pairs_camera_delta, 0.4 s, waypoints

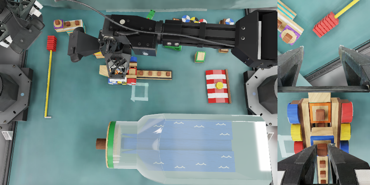R -52 -90 595, 1 20 98, 3 -98 20, 13. L -319 -189 578, 9 7 99, -66 75 1, 45. Camera 667, 1 -21 -98

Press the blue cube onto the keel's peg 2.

R: position x=+1 y=+3 z=+7 rotation rx=+0.1 ry=+1.1 rz=-0.7 grip=-13 | L: position x=+0 y=+0 z=+0 grip=-1
